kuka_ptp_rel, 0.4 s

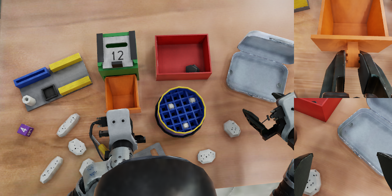R joints -7 -21 -42 -30 -15 51 82, 239 -270 92, 72 34 -60, 42 -91 -2, 82. L joints -8 21 -32 -45 -58 47 74, 230 73 40, 76 2 -65, 4 -100 2, 15. Camera 113 16 689, 25 -1 -97, -4 -100 0

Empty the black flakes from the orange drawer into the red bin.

R: GRIP(81.8)
L: PTP_REL {A1 -1.48, A2 -0.22, A3 0.90, A4 1.14, A5 -1.05, A6 0.42, A7 0.04}
L: GRIP(0.0)
